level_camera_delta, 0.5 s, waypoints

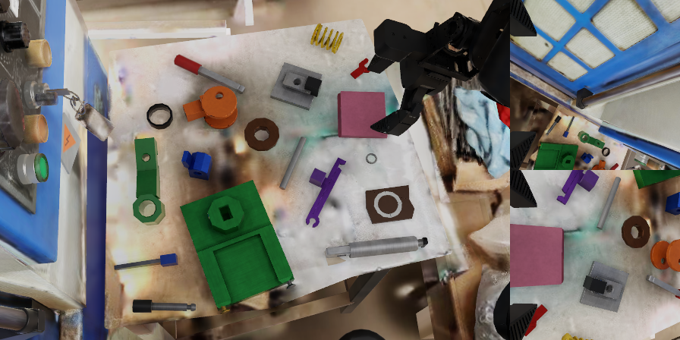R 202 986 516, -44 90 1, 2 -1 100, 108. L -209 511 -73, -32 84 44, 81 0 59, 108. Camera 1039, 0 93 37, 100 0 0

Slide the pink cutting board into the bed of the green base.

R502507501499499498500
